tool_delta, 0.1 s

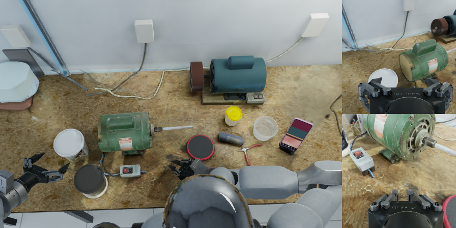R -22 1173 388, -61 65 46, 61 1 79, 20. L -420 930 332, 28 60 75, 93 1 -36, 102. Camera 1210, -2 88 48, 100 2 0

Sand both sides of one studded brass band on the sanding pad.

R510536492498504501498
